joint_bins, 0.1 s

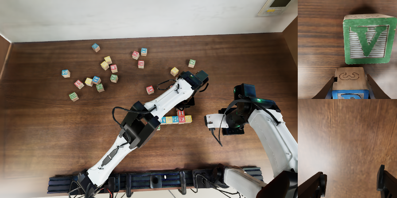R joints -12 78 48 -61 0 -102, 208 -292 91, -1 0 -100, 100 2 -1, 61. L joints -51 150 134 -74 -1 -49, 326 -133 21, 0 0 -100, 1 -100 0, 30. Camera 70 25 794, 36 -1 -93, -4 -100 0

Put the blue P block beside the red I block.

128 128 128 128 128 128 155 128 129 128 128 128 128 45
